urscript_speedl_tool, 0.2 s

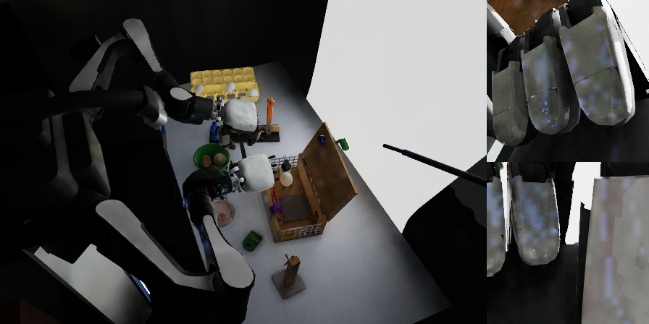R 6 821 606, -13 38 92, -99 0 -14, 10, tips 34 89 67, 35 53 72, 22 72 5, 35 72 -11, 51 70 -24. L -8 809 671, 16 85 -50, 98 -9 15, 34, tips 36 -101 73, 37 -42 74, 19 -71 12, 34 -70 -2, 41 -78 -26. Camera 1023, 0 80 60, 100 0 0

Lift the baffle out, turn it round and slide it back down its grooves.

speedl(in_tool([0.002, 0.003, -0.001, 0.09, 0.02, 0.04]), a=5) # right
rq_move(255) # right
set_thumb([0.000, 0.000, 0.000]) # right
set_index([0.000, 0.000, 0.000]) # right
set_middle([0.000, 0.000, 0.000]) # right
set_ring([0.000, 0.000, 0.000]) # right
set_little([0.000, 0.000, 0.000]) # right
speedl(in_tool([0.004, -0.001, 0.011, 0.00, -0.04, -0.02]), a=5) # left
rq_move(147) # left
set_thumb([0.000, 0.000, 0.000]) # left
set_index([0.000, 0.000, 0.000]) # left
set_middle([0.000, 0.000, 0.000]) # left
set_ring([0.000, 0.000, 0.000]) # left
set_little([0.000, 0.000, 0.000]) # left
